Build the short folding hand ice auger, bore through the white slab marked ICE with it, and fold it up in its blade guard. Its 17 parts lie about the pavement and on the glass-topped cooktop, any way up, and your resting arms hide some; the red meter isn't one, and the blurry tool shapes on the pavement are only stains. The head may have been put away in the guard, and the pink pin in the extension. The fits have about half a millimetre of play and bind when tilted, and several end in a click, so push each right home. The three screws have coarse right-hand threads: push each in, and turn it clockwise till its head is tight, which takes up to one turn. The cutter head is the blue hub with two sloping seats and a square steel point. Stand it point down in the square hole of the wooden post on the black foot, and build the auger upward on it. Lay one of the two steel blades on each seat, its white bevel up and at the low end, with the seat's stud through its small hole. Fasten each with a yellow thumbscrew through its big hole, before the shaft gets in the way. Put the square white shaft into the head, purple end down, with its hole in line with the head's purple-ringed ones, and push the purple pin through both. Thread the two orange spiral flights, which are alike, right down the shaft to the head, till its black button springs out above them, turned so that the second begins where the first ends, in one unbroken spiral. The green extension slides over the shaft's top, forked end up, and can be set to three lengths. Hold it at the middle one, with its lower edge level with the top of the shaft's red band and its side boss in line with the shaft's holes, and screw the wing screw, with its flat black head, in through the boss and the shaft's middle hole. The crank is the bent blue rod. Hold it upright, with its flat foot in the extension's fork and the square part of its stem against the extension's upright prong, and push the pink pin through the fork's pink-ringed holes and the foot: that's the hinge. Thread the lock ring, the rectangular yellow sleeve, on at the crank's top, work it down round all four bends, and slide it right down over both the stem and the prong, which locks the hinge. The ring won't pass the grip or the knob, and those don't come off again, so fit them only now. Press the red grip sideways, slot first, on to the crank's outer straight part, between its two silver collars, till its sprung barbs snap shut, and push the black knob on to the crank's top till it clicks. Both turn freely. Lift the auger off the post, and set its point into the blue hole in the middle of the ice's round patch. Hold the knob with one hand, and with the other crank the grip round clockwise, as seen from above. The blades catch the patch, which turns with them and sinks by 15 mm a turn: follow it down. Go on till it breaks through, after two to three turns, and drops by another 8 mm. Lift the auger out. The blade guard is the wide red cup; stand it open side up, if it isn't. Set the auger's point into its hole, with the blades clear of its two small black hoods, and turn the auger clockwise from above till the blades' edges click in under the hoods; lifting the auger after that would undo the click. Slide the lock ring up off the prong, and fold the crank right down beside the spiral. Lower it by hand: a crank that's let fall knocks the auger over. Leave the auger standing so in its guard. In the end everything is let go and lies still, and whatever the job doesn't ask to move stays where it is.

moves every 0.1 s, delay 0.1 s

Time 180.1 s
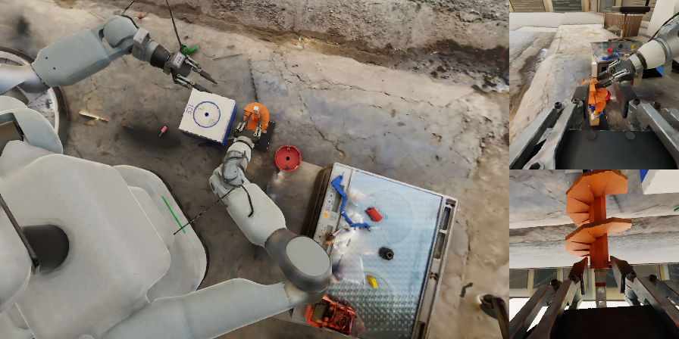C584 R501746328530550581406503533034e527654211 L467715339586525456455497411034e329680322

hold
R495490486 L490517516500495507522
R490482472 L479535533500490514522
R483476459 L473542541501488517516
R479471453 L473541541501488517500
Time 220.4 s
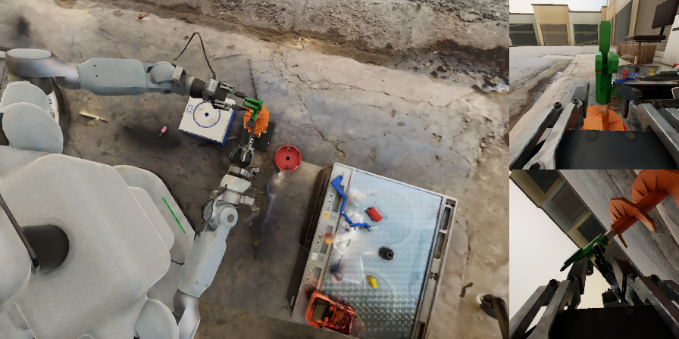C584 R496731310529500596443581517037e441712155 L494726331596500470470498404035e345679337

R547511465485490474500 L465492503498484514500e465441510
R545509467486489474500 L465492499498485514500e476436513
R544511467486489475500 L479495495499493508500
R545513466485490475500 L493498489
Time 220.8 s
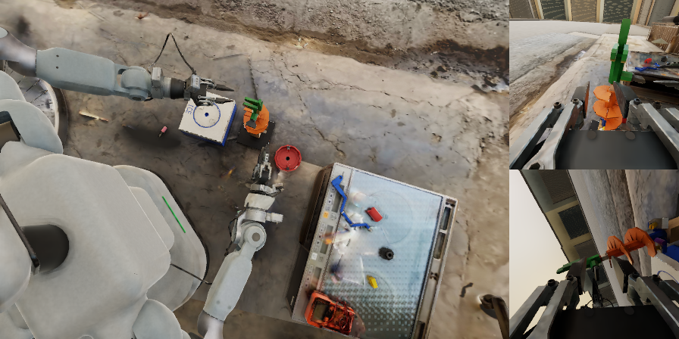C584 R512736296515512598474596492038e459704143 L481724336598518493494494400035e333658341

R545512466485490475500 L499501496
R544511466486489475500
R545512466486489475500
R545513466486490476500
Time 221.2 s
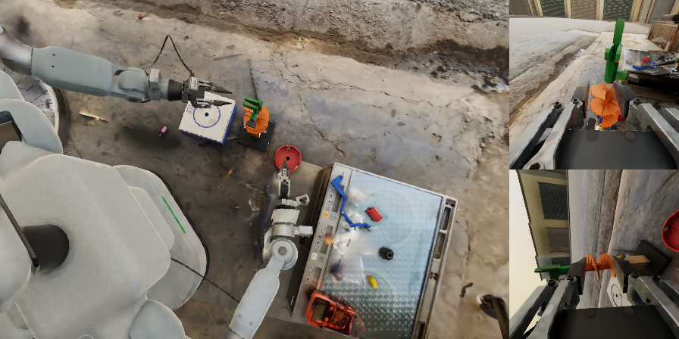C584 R529741282507528596514595471038e475694136 L480724335598519493494493400035e333656342

R544513466485490476500e537467490
R543513466485490476500e535466492
R543513466485489475500
R542513467486489476500
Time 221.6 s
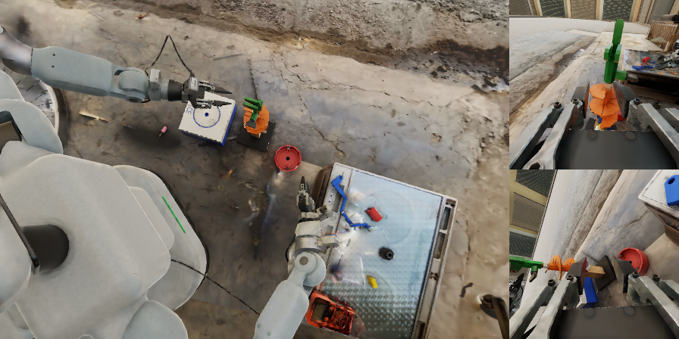C584 R546746268505546589551575458038e489682133 L480724334598519493494493400035e333656342

R544512466486490476500
R545512465485490476500
R544512466485490476500
R544512466486490476500
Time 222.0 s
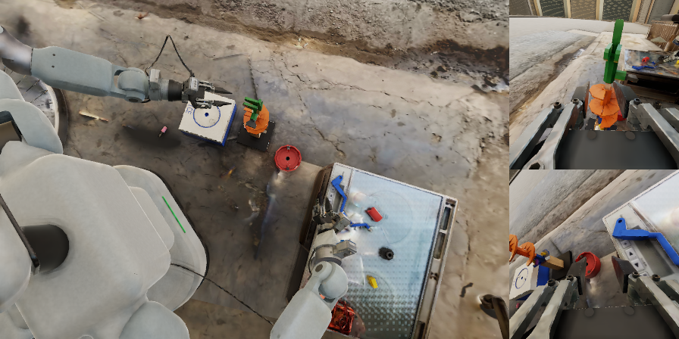C584 R563752254511561579580541457038e496674132 L480724334598519493494493400035e333656342

R542512466486489476500
R543512465486490476500
R526507480492495487500
R507503493498499497500
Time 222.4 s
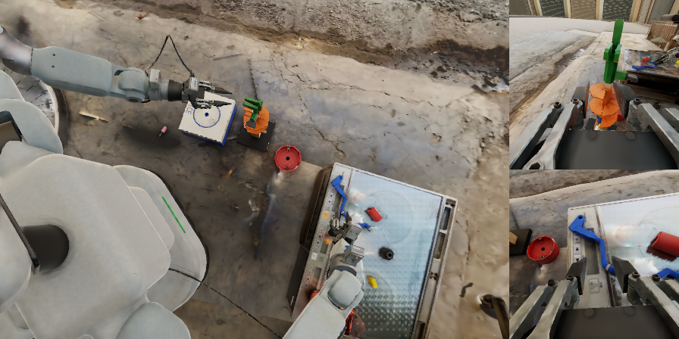C584 R580756242522569569594504466038e500670133 L480724334598519493494493400035e333656342

hold
hold
hold
hold
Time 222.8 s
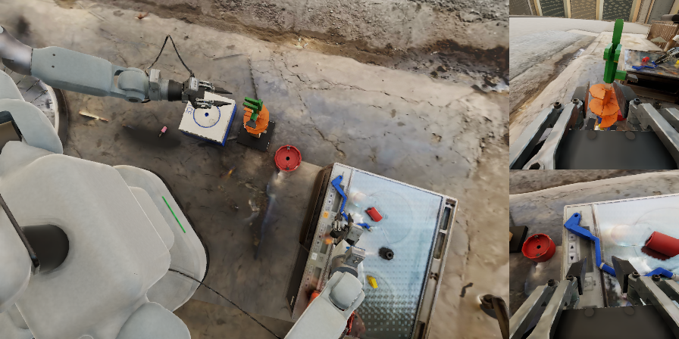C584 R580756241523569569594502466038e500669133 L480724334598519493494493400035e333656342

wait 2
R502506506500500500481
R504511511500500500481
R503510512500500501486
R503507509
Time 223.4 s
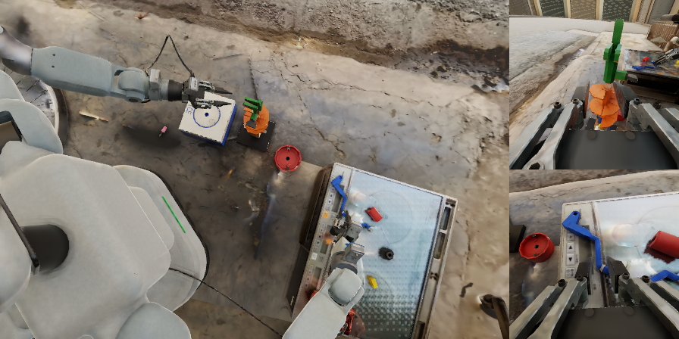C584 R581759243523569568594502466021e501672135 L480724334598519493494493400035e333656342

R504506507
R502507508
R502504506
R502503505
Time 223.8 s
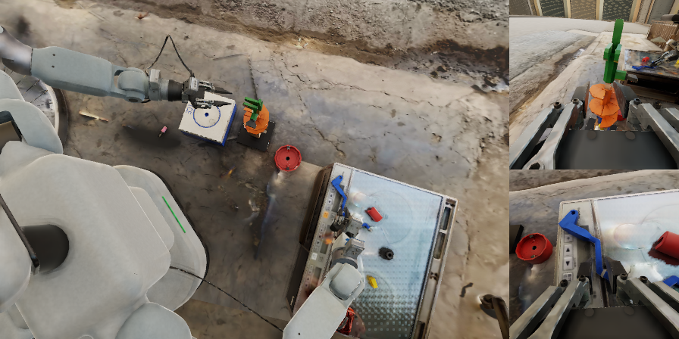C584 R582762246523570568594503466019e501674138 L480724334598519493494493400035e333656342

R502503505
R501504506
R501504506
R501504506
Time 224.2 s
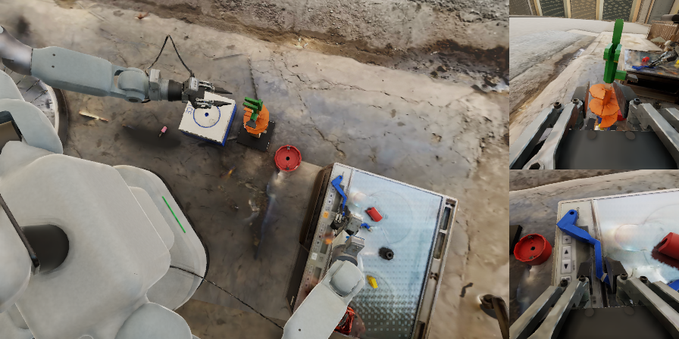C584 R583763247523570568594503466019e502676140 L480724334598519493494493400035e333656342

R501502504
R501500503
hold
R500499502
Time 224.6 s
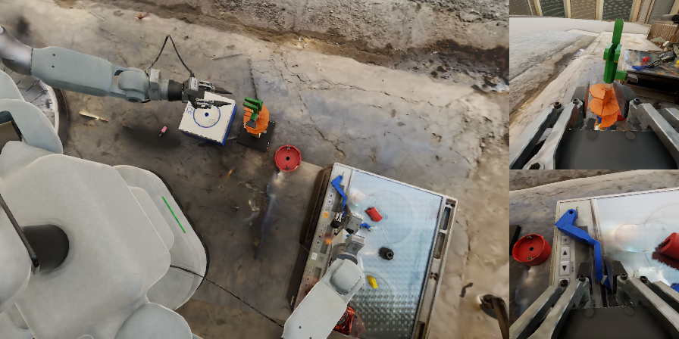C584 R583764248523570568594503466019e502677141 L480724334598519493494493400035e333656342

R499499502
R499499502
hold
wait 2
R500500501500500500480
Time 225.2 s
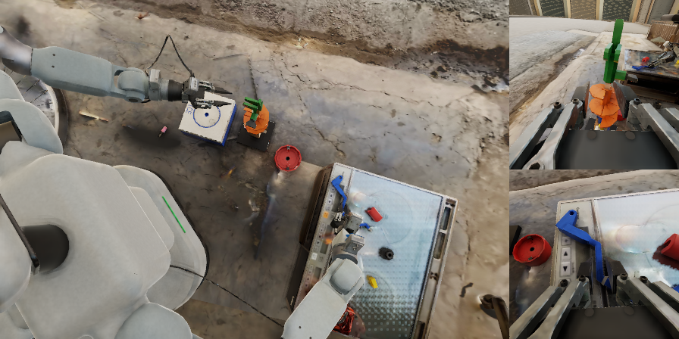C584 R583764248523570568594503466019e502677141 L480724334598519493494493400035e333656342

R500500501500500500480
R500500501500500500490
R500500501500500500491
R500500501500500500491
R500500501500500500491
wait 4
R500485500 L498492502491506505500
R500470500 L496484504483512510500
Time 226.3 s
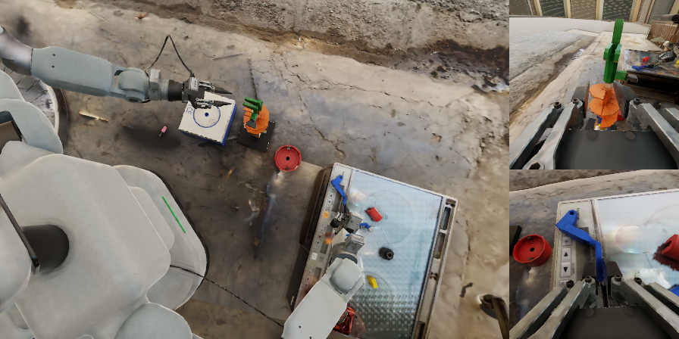C584 R583764248522570568594503466010e502676140 L480724333597520490492489401035e333654343

R483458504502494489491 L497475512484513510500
R463455509504488478491 L497477511483513510500
R443462515504483477491 L497478511483513511500
R441462518504482477491 L498477515483513510500
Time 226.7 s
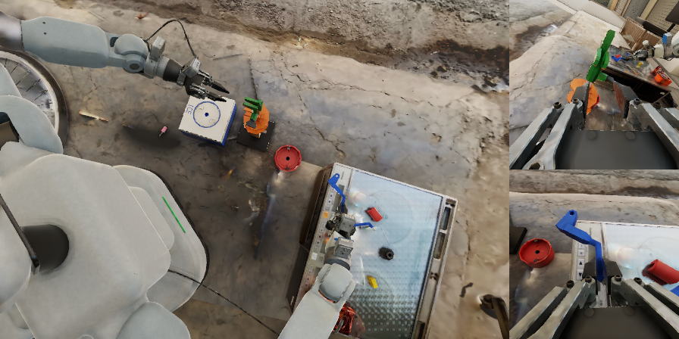C584 R575748250529563572596484476010e499667130 L477716333588529463477459412035e337645348

R446461519504483475491e486476478 L499475516482512509500
R446463520503483475491e488480483 L500476517482511510500
R448462524504483475491 L502485514491506505500
R452462524504483475491 L505494511
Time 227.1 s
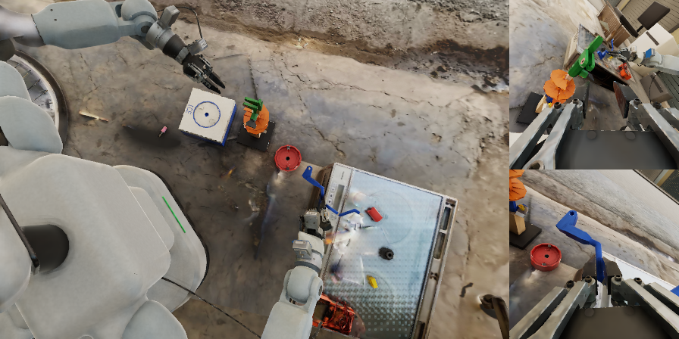C584 R554732258531547583586449497010e494658122 L475707336575529440470434431035e341655348

R453465526504483475491 L501501502
R456466527504483475491 L500501500
R459466529504484475491 Le502492504
R461467530505484475491 Le502491504
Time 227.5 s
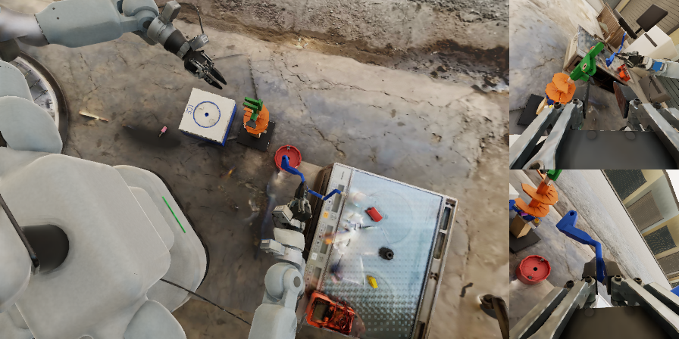C584 R536718268525531592558419512010e493655121 L476707337575528440470434432035e342656349

R464468533505483475491
R467469534504484475491
R470469536504484475491e500530513
R471469538505484475491e501534518
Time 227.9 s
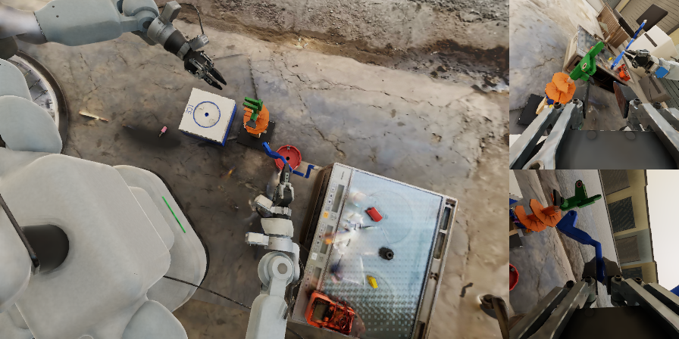C584 R520706282511519598520403517010e494662124 L475707337575528440470434432035e342654349

R477469539506485474491
R478472540505484474491
R480474543504484474491
R482474544504484474491 Le502493503
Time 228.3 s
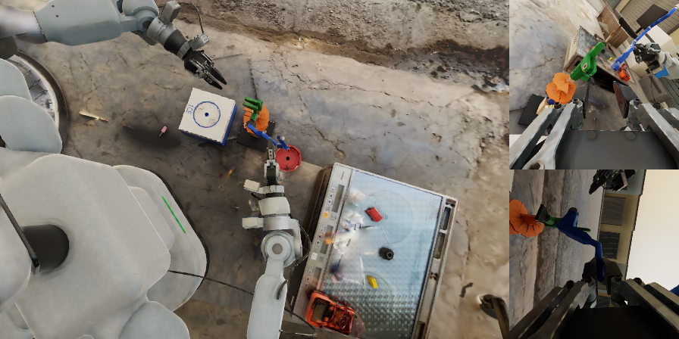C584 R508695298492512599478403510010e497675135 L475707337575528440470434431035e342654349

R486477545504485475491 Le502493503
R489481545504486476491e522519551
R493495535503489482491e516513541
R497507525502493488491
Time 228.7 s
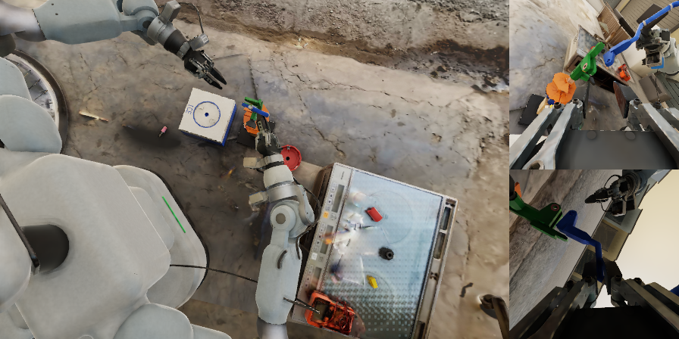C584 R501688315475512596444417496010e505684152 L475707337575528440470434431035e343652350

R501510512500497494491
R501502504
R501500500
hold
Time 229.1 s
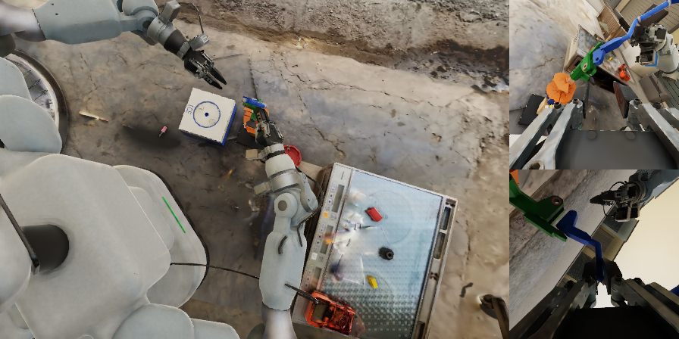C584 R501690320472514595438422493010e507685159 L475707337575528440470434431035e343652350

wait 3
R499504499501499500491
R498509499
R501509503494499502491
R502505507489499504491
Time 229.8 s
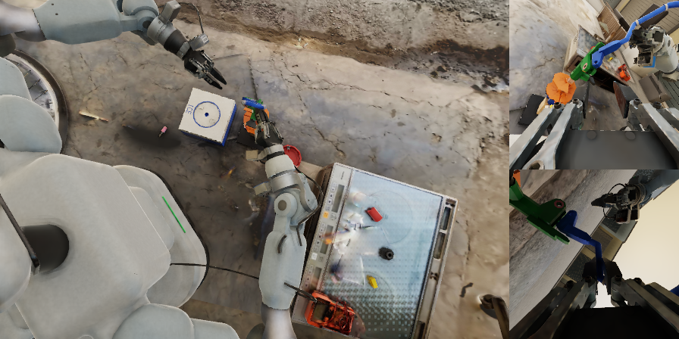C584 R500693320470514594439421493010e508685159 L475707337575528440470434431035e343652350

R506498510488500504491e520484516
R507500511487501504491e523480517
R505500507491500501491
R504502506493499501491
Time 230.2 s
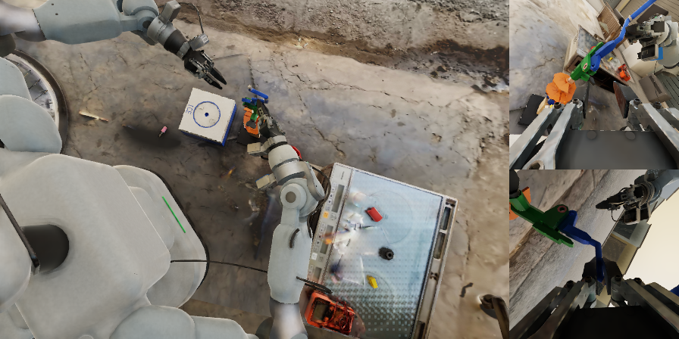C584 R502693323469528591444417507010e514680165 L475707337575528440470434431035e343652350

R504504506492500502491
R505503506493500502491e516480511
R503502504495500501491e516478506
R506504501496500500491
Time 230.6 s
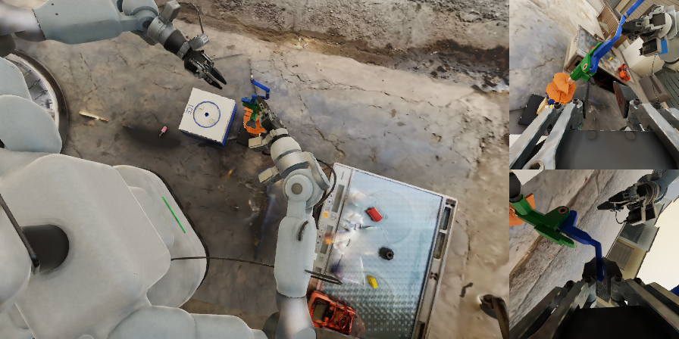C584 R502694326467536588447416514010e518676169 L475707337575528440470434431035e343652350

R506505501
R506506501497501500491
R504504501e508485501
Re508485500
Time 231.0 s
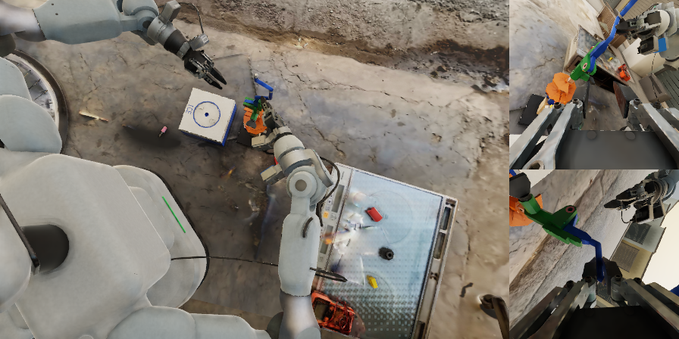C584 R504696326468539586447417518010e520673171 L475707337575528440470434431035e343652350

R503502499
R502501499
R502499499
R502499499
